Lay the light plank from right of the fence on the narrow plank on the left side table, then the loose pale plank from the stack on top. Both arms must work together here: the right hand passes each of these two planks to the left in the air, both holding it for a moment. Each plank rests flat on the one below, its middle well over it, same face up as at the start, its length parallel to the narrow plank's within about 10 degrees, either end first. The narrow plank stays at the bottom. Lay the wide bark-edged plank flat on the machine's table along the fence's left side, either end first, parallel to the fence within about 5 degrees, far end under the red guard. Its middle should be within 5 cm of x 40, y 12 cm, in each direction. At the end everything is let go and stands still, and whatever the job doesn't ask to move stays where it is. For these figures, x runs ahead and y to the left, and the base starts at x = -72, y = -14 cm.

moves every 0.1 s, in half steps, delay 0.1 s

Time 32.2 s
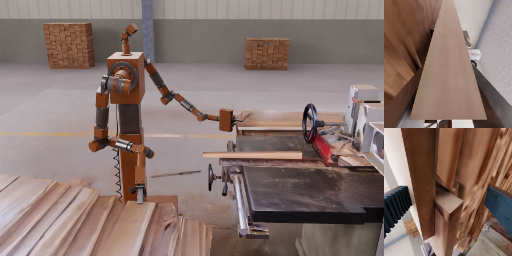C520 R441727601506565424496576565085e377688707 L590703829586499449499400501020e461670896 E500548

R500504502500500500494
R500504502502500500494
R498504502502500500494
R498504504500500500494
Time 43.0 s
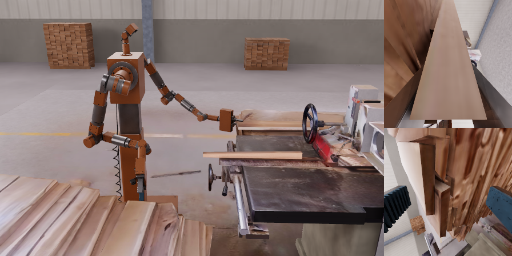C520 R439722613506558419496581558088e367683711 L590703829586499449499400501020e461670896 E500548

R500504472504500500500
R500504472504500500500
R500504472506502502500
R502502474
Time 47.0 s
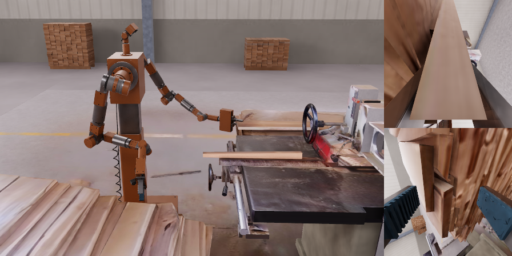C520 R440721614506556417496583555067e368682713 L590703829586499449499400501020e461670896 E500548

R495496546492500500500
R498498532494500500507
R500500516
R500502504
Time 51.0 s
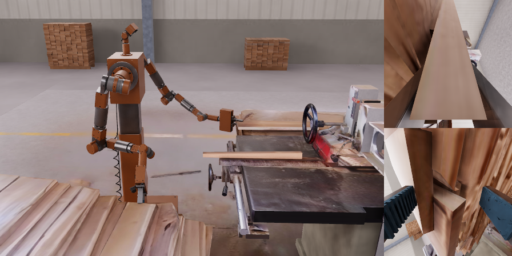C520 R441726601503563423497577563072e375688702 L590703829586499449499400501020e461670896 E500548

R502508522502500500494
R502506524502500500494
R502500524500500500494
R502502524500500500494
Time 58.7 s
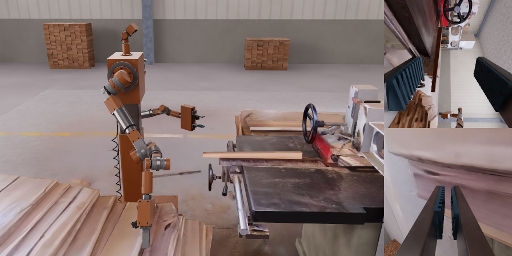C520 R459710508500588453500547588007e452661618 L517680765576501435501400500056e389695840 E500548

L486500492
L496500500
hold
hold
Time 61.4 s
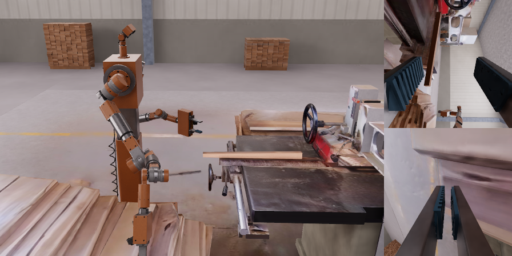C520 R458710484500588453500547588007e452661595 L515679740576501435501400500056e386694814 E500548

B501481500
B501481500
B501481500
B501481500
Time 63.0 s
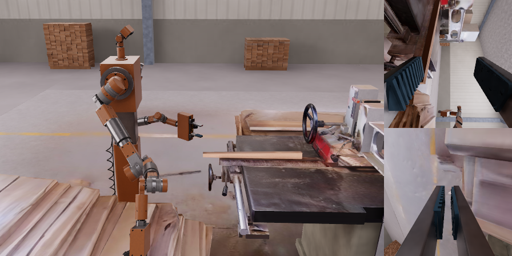C520 R459710467500588453500547588007e452661578 L515679723576501435501400500056e386694797 E500548

R498514496
R498528494
R498546490502502500500
R496558488
R496552494
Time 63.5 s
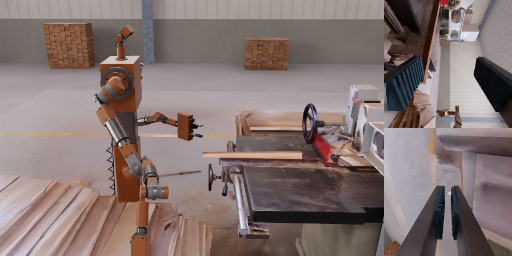C520 R459717466500588453500547588007e450662577 L515679723576501435501400500056e386694797 E500548

R496540498
R500524514
R500512528
R502506534
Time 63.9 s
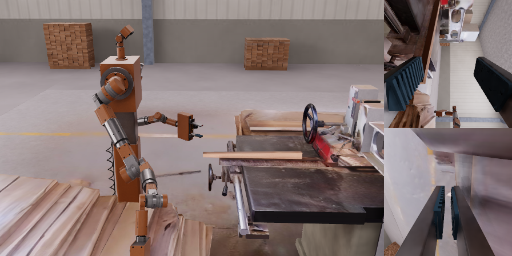C520 R458724467499588453501547588007e448664578 L515679723576501435501400500056e386694797 E500548

R502504540e522520538
R502502540e524518540
R506504542
R504506542
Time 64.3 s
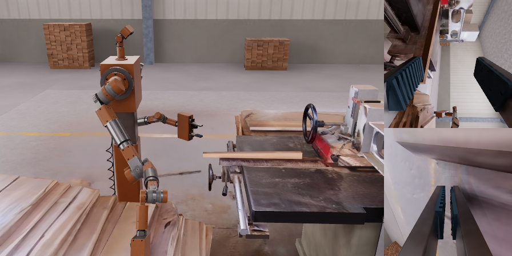C520 R457723474499588452501548588005e451668586 L515679723576501435501400500056e386694797 E500548

R502506540
R502504526
R502504514
R502488504
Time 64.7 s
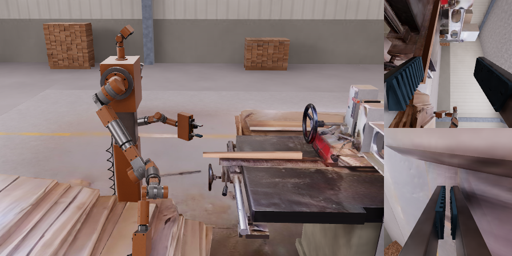C520 R458723480499588452501548588005e453671591 L515679723576501435501400500056e386694797 E500548

R502472496
R496450486
R492432478
R472450460
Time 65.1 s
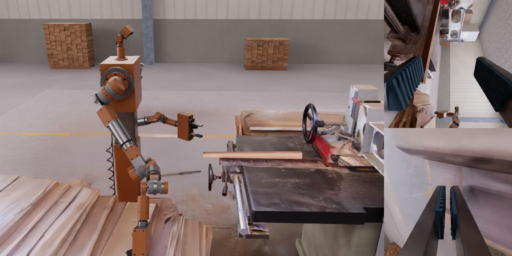C520 R458719480499589454501546589005e454669590 L515679723576501435501400500056e386694797 E500548

R455472448496498500500
R439484439
R433492435498498500500
R433494437498498500500
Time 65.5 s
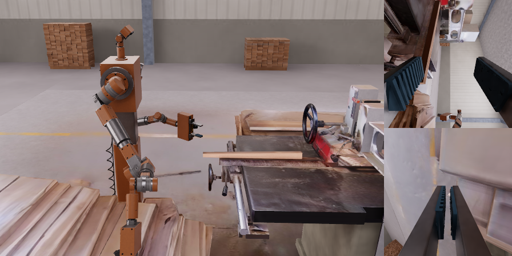C520 R449711468500588452499548588005e450664579 L515679723576501435501400500056e385694797 E500548

R435494439496498502500e473468452
R455496455e488472466
R474498474
R486500488
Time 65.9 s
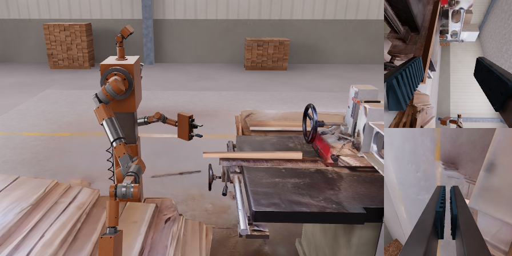C520 R437709457500587451498549587005e444659570 L515679723576501435501400500056e386694797 E500548

R494500496
hold
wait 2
R504514498500498498500
R508526496
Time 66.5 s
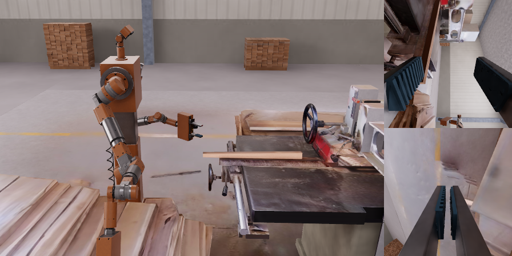C520 R436710456500587451498549587005e443658569 L515679723576501435501400500056e386694797 E500548

R508536498
R508540498
R504536504e508506510
R502532510e514508514
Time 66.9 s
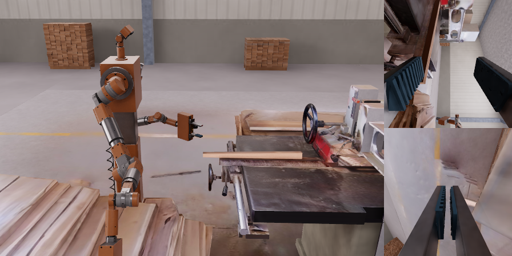C520 R437717455501587451497549587005e441659570 L515679723576501435501400500056e386694797 E500548

R504518524
R504504536
R506502540
R506502540
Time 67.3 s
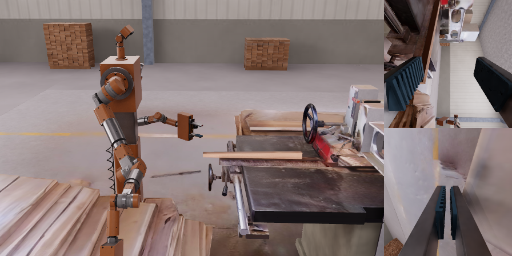C520 R437719460501587450498550587005e444662574 L515679723576501435501400500056e386694797 E500548

R506504540
R506504540
R506504540e532512536
R508504540e532510536
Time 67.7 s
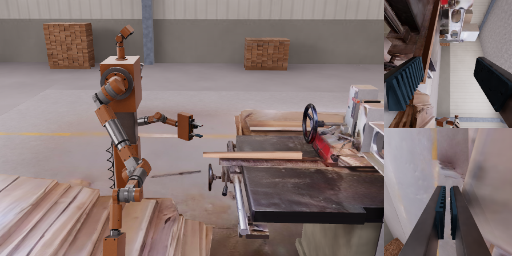C520 R437719467501586450498550586005e448666581 L515679723576501435501400500056e386694797 E500548

R510504542
R508504542
R506504540
R506504540
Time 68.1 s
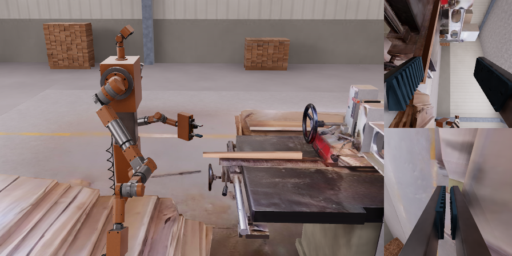C520 R438719476501586450498550586005e453669588 L515679723576501435501400500056e386694797 E500548

R506504530
R504504522
R502496510
R502488500e514488498
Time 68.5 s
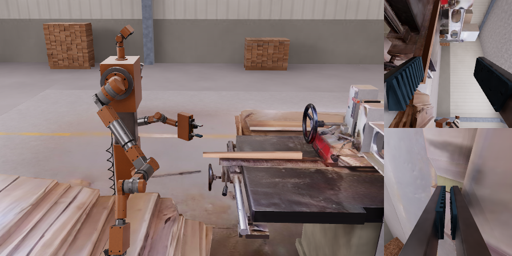C520 R439719482501586450498550586005e455670594 L515679723576501435501400500056e386694797 E500548

R502462498498498500500e520484496
R502440500496500500500
R502436522490500500500
R504436544486500498500
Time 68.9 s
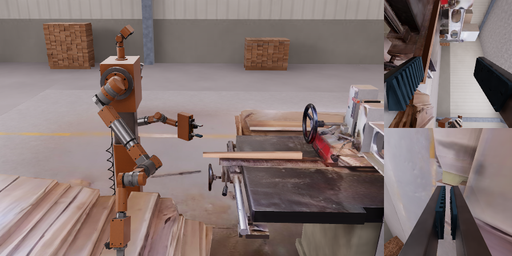C520 R439711484501586448497552586005e459668594 L515679723576501434501400500056e386694797 E500548

R502456540490500500500
R506474526494500500500
R502486512
hold
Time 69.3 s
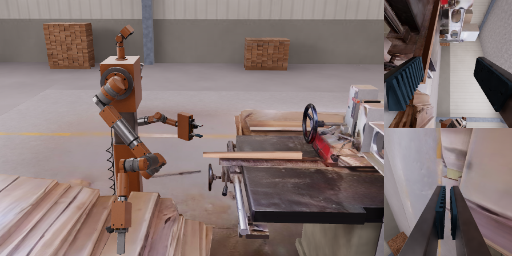C520 R440702490502582443498557582005e462669601 L515679723576501435501400500056e386694797 E500548

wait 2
B501504500
B501509500
B501514500
B501518500
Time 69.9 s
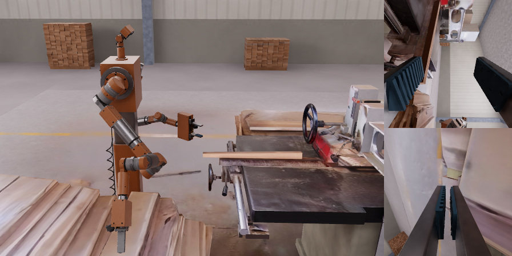C520 R440701491502582442498558582005e463669602 L515679724576501435501400500056e386694798 E500548

B500519500
B499519500
B499519500
B499519500
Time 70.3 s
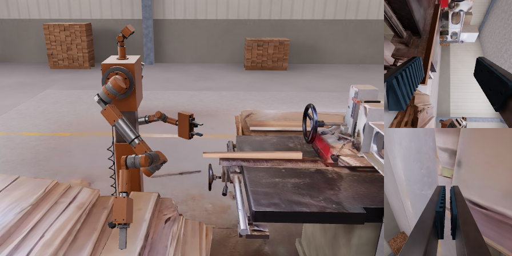C520 R440701495502582442498558582005e463669606 L515679728576501435501400500056e386694802 E500548

B499520500
B499520500
B499520500
B499519500
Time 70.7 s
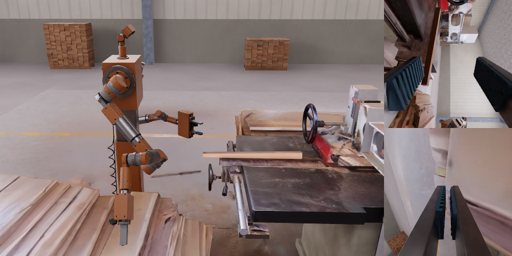C520 R440701501502582442498558582005e463669612 L515679733576501435501400500056e386694808 E500548

B499519500
B499519500
B499519500
B499520500
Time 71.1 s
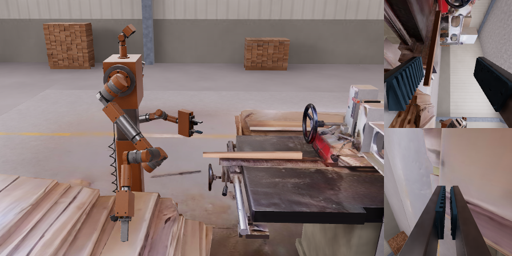C520 R440701506502582442498558582005e463669617 L515679739576501435501400500056e386694813 E500548

B500520500
B500520500
B500519500
B499519500
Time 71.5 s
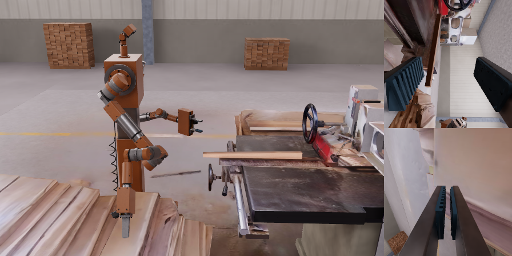C520 R440701511502582442498558582005e463669622 L515679744576501435501400500056e386694818 E500548

B499519500
B499519500
B499520500
B499520500
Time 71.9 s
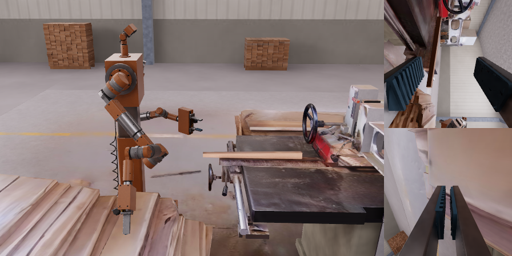C520 R440701516502582442498558582005e463669627 L515679749576501435501400500056e386694823 E500548

B499520500
B499519500
B499519500
B499519500
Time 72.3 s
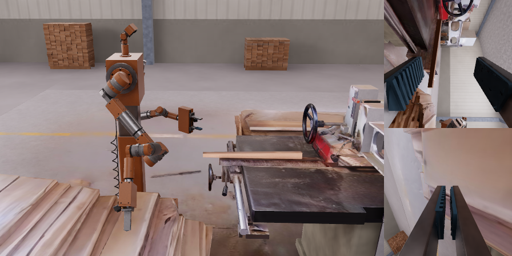C520 R440701522502582442498558582005e463669632 L515679754576501435501400500056e386694828 E500548

B499519500
B499520500
B499520500
B499520500
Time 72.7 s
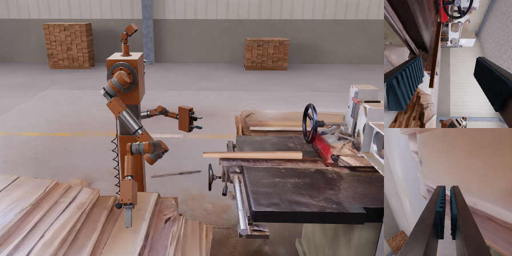C520 R440701527502582442498558582005e463669637 L515679759576501435501400500056e386694833 E500548

B499514500
B499509500
hold
hold
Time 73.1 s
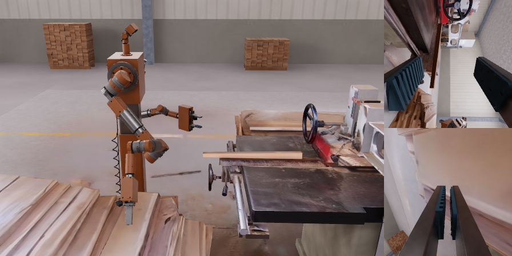C520 R440701530502582442498558582005e463670641 L515679763576501435501400500056e386694837 E500548

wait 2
Re498504500
R496496502498502504500e492510506
R492488506496504510500e484522516
R492484512494504512500e472532522
R492480516490504514500e462540530
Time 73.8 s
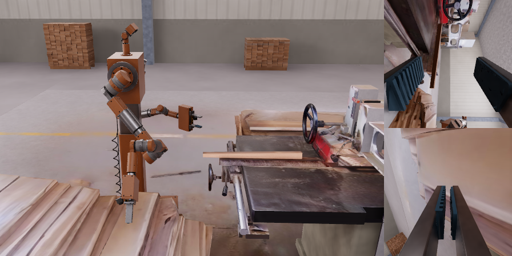C520 R440699532497581441497559581005e460672644 L515679763576501435501400500056e386694837 E500548

R492476522488506518500e454546535
R498476530486506518500e444550541
R504476536482504518500e429554547
R507478546480502518500e419554551
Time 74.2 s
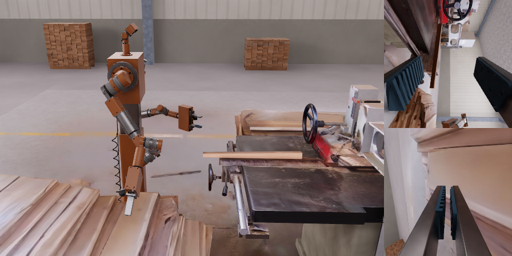C520 R438694537485573433493566574005e449682652 L515679763576501435501400500056e386694837 E500548

R515484558478500516500e409552555
R521492568478498514500e399548557
R523500580478496512500e391540559
R521508592478494508500e383534561
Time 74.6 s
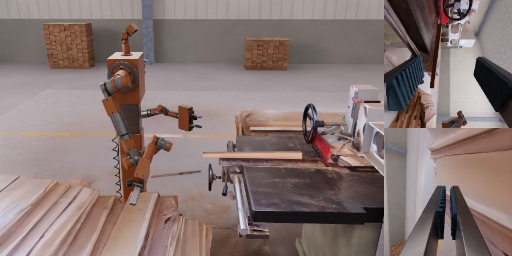C520 R442690550477558422486577562005e429692663 L515679763576501435501400500056e386694837 E500548

R523516604480490504500e377524561
R517524612484488498500e375514561
R513530620488486496500e375504559
R503534624492486494500e377492557
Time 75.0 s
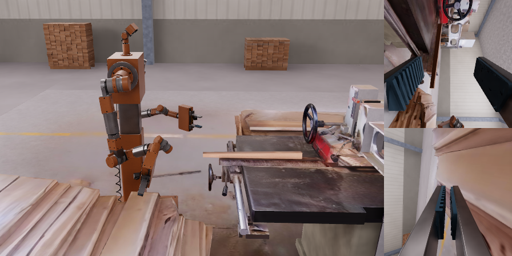C520 R446693573483546413482585549005e404696676 L515679763576501435501400500056e386694837 E500548

R495536628494486490500e379484555
R487534626498488488500e385476553
R481532624502490488500e397470547
R477524616504490488500e408466543
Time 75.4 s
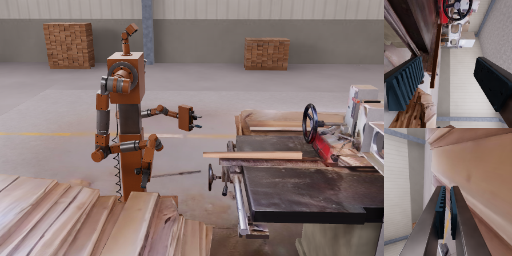C520 R445699597493544410485589544005e382694686 L515679763576501435501400500056e386694837 E500548

R473520606506492488500e416464539
R475516594508494488500e430464533
R475512580508496488500e442466527
R477508564508498490500e456472522
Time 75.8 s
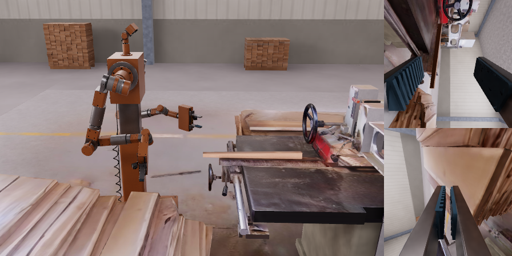C520 R440702622503548412493588547005e363686695 L515679763576501435501400500056e386694837 E500548

R484506544506500494500e470480516
R490504524e484490510
R496504510e492496502
hold
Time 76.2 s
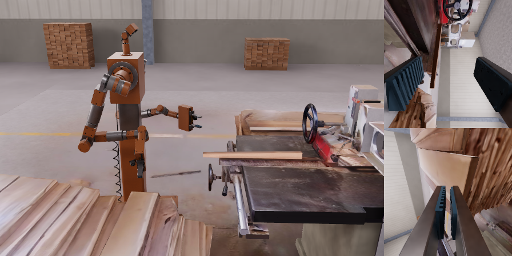C520 R437703630505550414497586550005e357682698 L515679763576501435501400500056e386694837 E500548

hold
hold
hold
R498506498496500500540
R498512496490500500540
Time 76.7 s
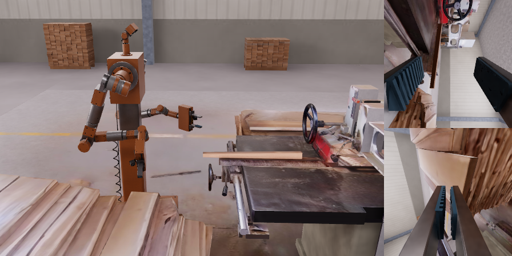C520 R437703630505550413497587550010e356681698 L515679763576501435501400500056e386694837 E500548

R496528494478498498539
R494540492470498498527
R492550488462500500514
R492554486456500500500
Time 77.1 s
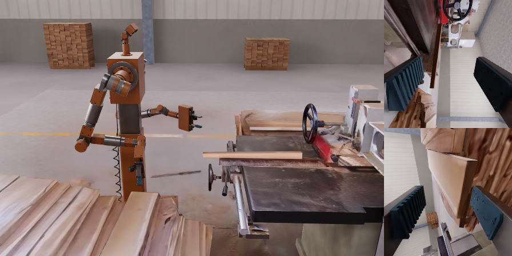C520 R435710628506533406499595533054e354681694 L515679763576501435501400500056e386694837 E500548

R492554488462498502500
R496546488466498500500
R498532492476500500500
R500520496486500502500
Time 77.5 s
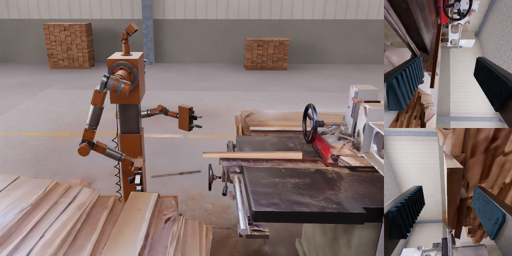C520 R434719626507505400499600505055e358684688 L515679763576501435501400500056e386694837 E500548

R500510498
hold
hold
hold
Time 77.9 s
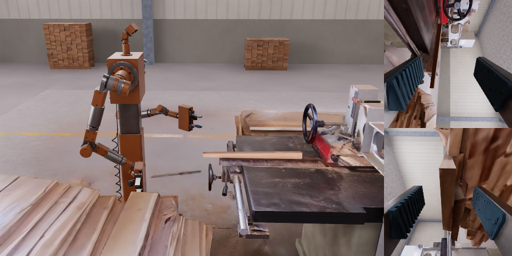C520 R434721625507501400499600501055e360686687 L515679763576501435501400500056e386694837 E500548

R500500486
R500500474
R500500460
R501500450
R503498446
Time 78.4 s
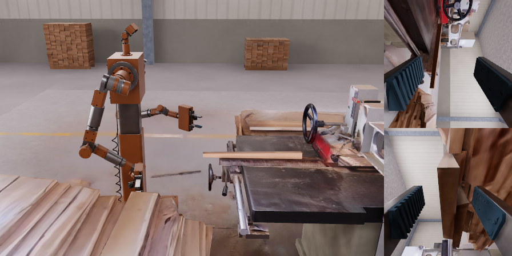C520 R435721619507501400500600501055e360686684 L515679763576501435501400500056e386694837 E500548

R503498446
R500498464
R498498480
R500500492500500498460
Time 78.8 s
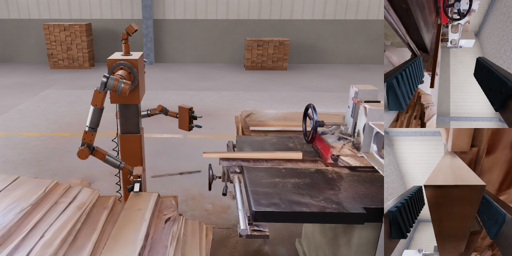C520 R435720610507500400500600500055e360686678 L515679763576501435501400500056e386694837 E500548

R500502500500500498460
R500500500500500500460
R500500500500500500468
R500500500500500500481
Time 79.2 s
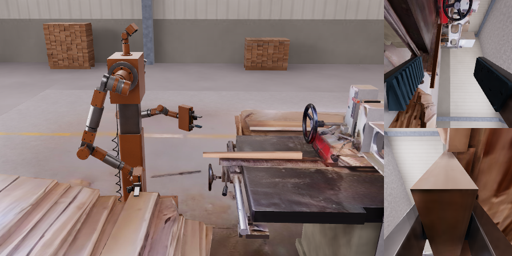C520 R435721609507501400501600501021e360686678 L515679763576501435501400500056e386694837 E500548

R500502500500500500481
R500502500500500500481
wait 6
R500486500 L500502502500502498500
R500472500 L498504504
R500454500496500500490 L498504502
R502438500
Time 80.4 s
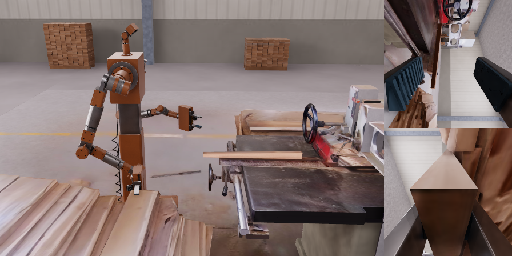C520 R435718610507502400500600502021e358685678 L515679764575500434500400500056e386695839 E500548

R512426502496496500490
R520418504496494500490
R534412510498490500490
R544406516500486500490
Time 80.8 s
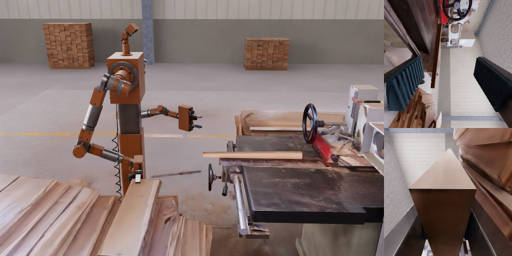C520 R438702610511500401499600500021e355683677 L515679764575500434500400500056e386695839 E500548

R556420537500482500490
R561436553498478498490
R567454567500474498490
R569466575500472500490
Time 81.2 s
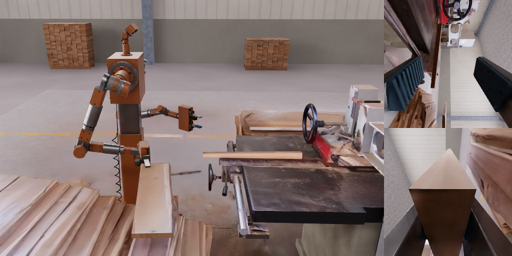C520 R451686619526500403500600500021e355684677 L515680764575500434500400500056e386695840 E500548

R569470577500472500490
R569468577500472500490
R569468577500472498490
R569470577500472498490
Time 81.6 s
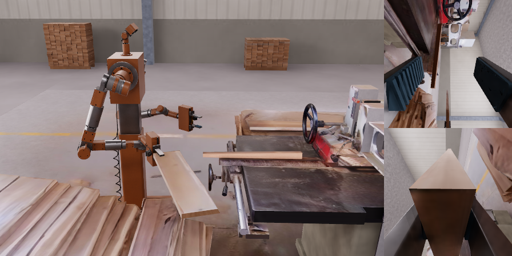C520 R466679636546500411500600500021e358685679 L515680764575500434500400500056e386695840 E500548

R569470579498472500490
R569470579498472500490
R569472579500472498490
R567474581500472498490
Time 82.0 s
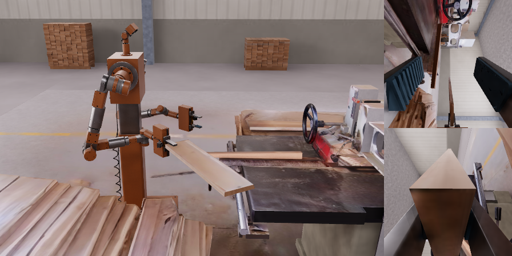C520 R482673653565500424500600499021e363688681 L515680764575500434500400500056e386695840 E500548

R565478585500472498490
R563484585500472500490
R559490589500472500490
R557492591500474498490
